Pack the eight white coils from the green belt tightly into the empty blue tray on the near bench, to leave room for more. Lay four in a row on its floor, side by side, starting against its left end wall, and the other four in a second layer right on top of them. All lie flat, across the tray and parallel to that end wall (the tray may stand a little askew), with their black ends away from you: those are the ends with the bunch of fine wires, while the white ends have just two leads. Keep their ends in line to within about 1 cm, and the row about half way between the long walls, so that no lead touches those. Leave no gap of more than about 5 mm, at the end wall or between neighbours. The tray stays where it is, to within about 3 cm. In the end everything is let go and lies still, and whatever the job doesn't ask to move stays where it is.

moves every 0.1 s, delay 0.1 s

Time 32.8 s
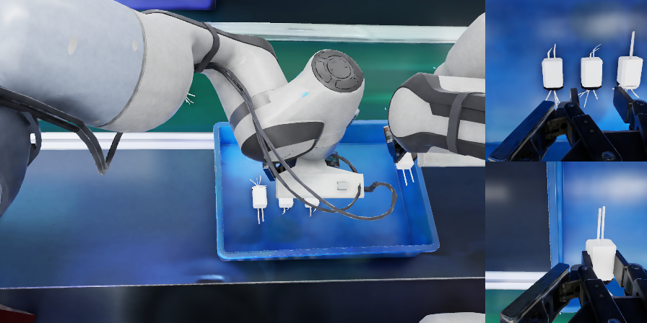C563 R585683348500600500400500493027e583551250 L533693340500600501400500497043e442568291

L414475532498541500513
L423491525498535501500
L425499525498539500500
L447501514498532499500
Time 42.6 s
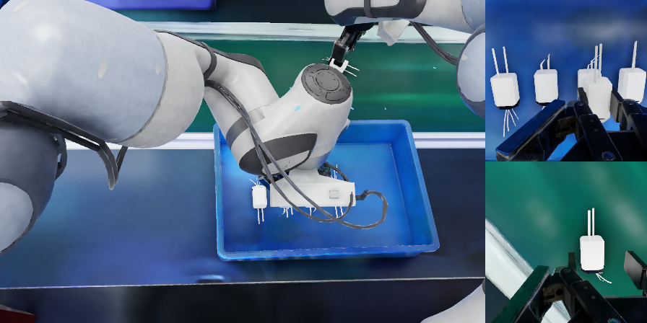C563 R569706428500600500445500416055e587586323 L532702337500600499400500494027e447570289

R497503503 L496498500
R498504503 L496498500
R499503502 L496498500
R500502501 L496498499
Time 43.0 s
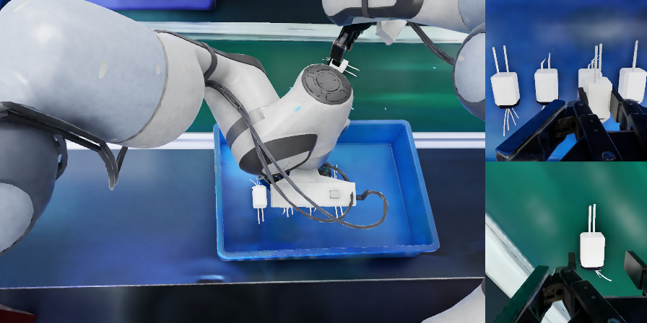C563 R568706428500600500447500415055e586587323 L532702337500600499400500493027e447570289

L496497499
L496497499
L496498498
L496499498
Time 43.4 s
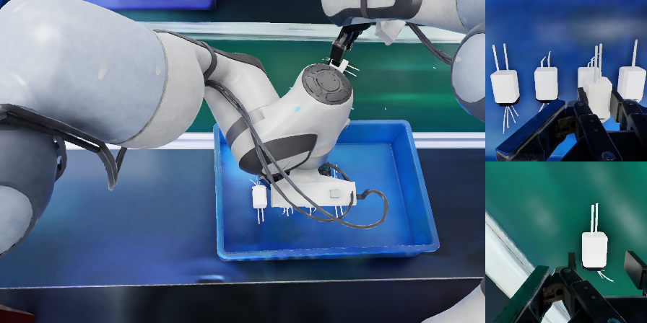C563 R568707429500600500448500415055e586588324 L532702337500600500400500493027e447569289

L498500498
R500499498
R500499498
R500499498
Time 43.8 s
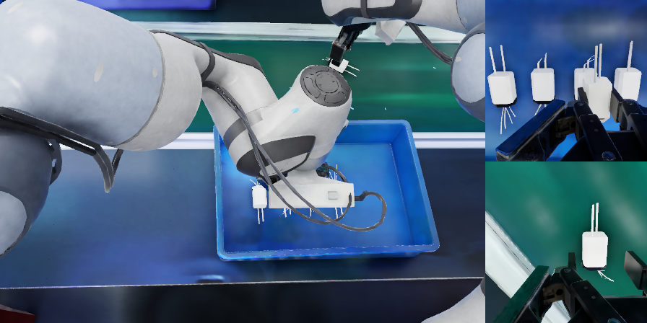C563 R568707429500600500448500415055e586588324 L531702337500600500400500493027e447569288

R500499498
R500499498
R500499498
R500499498
R500499498
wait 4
R500506500 L503508502
R500512501500499500500 L506514503
R500519502 L506514503
R500526504 L506513502
R500523505 L506509502
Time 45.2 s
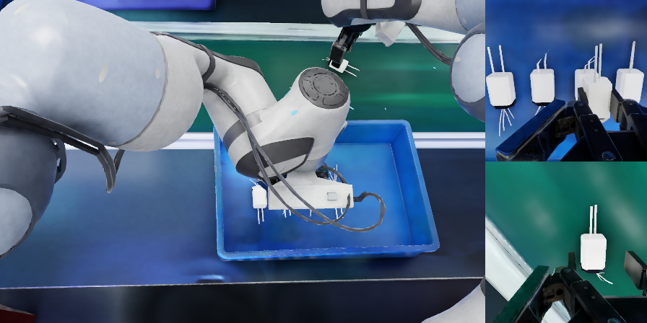C563 R568708428500600499448499415055e586588324 L531703337500600500400500492027e448569289

R500518507 L506505503
R500511510503498500500 L505503504
R500507511503498500500 L505503505
R500505511503498500500 L504503504
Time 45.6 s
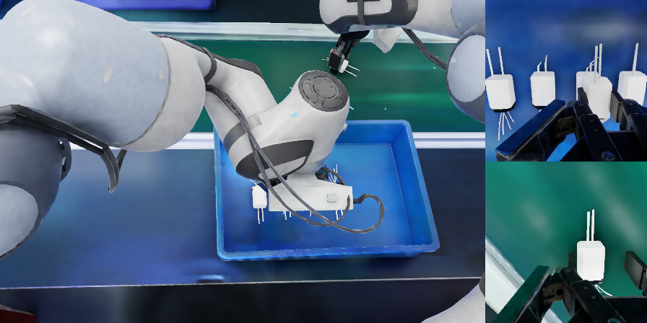C563 R568712427500600497448497415055e586590325 L532704337500600500400500493027e448570289

R500505510503499499500 L503503502
R500506509 L502503501
R500506506 L500501500
R500504504501500500460 L499500499500500501516
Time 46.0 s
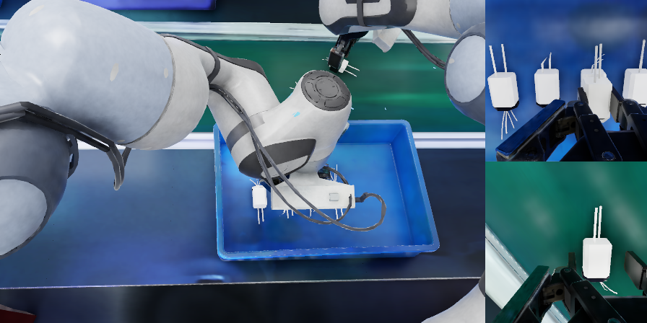C563 R568713429500600499449500414055e586591326 L533705338501600500400501493027e449571290

R500502502500500500460 L498499499500500501516
R501500501500500500460 L498498499500500501516
R500498500500500500462 L498498499500500500511
R500490499500500500474 L498490500
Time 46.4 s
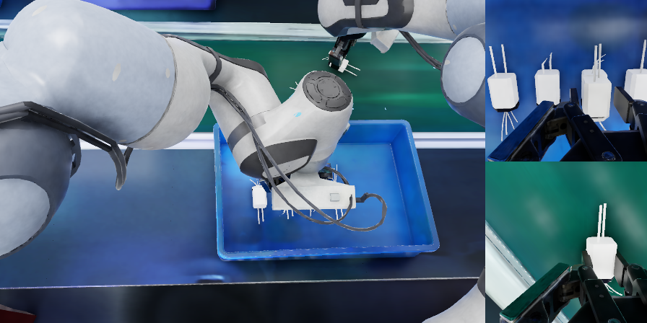C563 R568714430500600500449500414027e586592326 L533706337500600500400500493043e449571291

R500483498500500500474 L498481499
R500464498499500500474 L498464499
R500446495 L497448498
R500430487498502500490 L494439499499502500500
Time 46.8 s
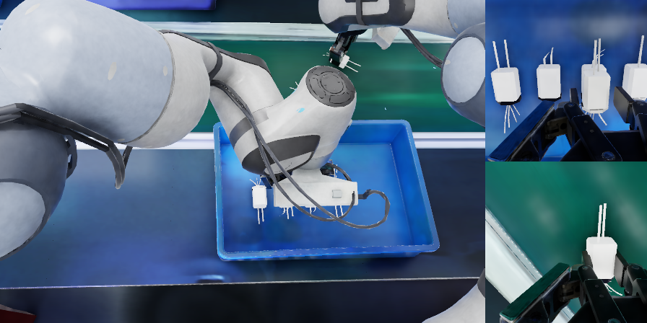C563 R568711432500600502449501414027e586591326 L533702339499600501400499493043e448570289

R498421479498503501490 L489437502498504499500
R496428458498509501490 L476453516498511499513
R493440438497515502490 L465472529497517499513
R490463413497522503490 L452489547496525499512
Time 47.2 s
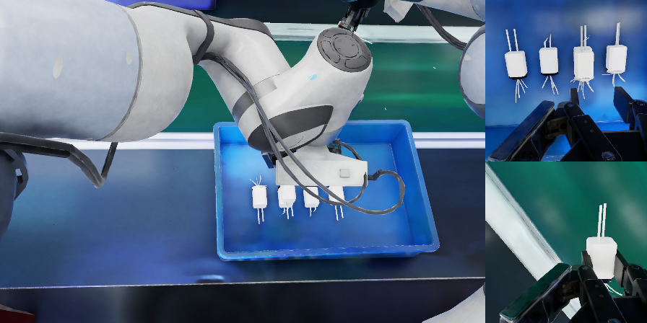C563 R568691432502600503447504415027e585582319 L531685343498600503400498498049e443564283

R489480396496526503490 L443499558495531499500
R486491386498529502490 L440503567495535498500
R483495382499530502490 L442503572495537498500
R479495381500531502490 L449503574496538497500
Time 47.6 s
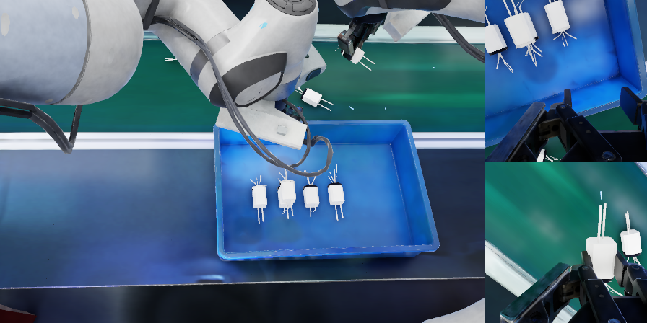C563 R566685410501600500429501430027e584567304 L512683361497600503404496528055e437564286

R477493382500531502490 L455503576496539497500
R474492383501532501490 L460504578496539498500
R471492385501532501490 L462505580497540498500
R468492387501532501490 L465505583498540498500
